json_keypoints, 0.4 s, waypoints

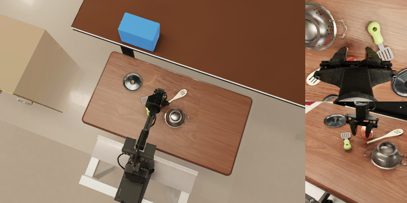R 306 8 47, -5 -1 -100, -16 99 -1, 33. Camera 115 -35 1076, 19 7 -98, 32 -95 0
{"arm": {"points": [313.0, 9.9, 167.1, 310.7, -17.8, 47.5, 302.3, 34.3, 47.2]}}

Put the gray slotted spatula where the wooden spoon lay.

{"arm": {"points": [289.3, 57.2, 162.2, 297.5, 29.7, 42.6, 266.5, 74.0, 42.5]}}
